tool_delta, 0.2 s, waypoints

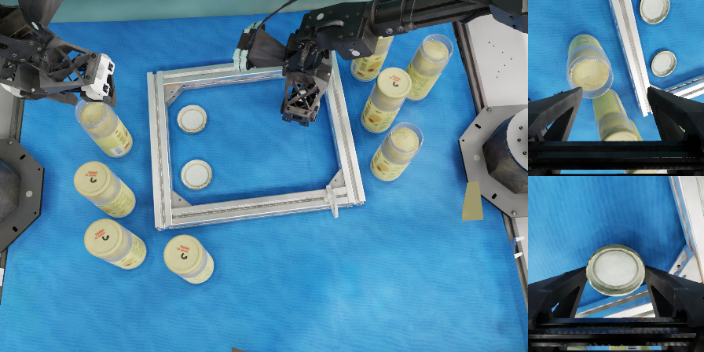R 65 754 399, 0 100 0, 29 0 96, 55. L -264 597 326, 22 97 7, 97 -21 -15, 62. Camera 784, -1 95 32, 100 1 0

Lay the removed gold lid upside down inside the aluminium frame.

R501504502500500501486 L503491500512493503501
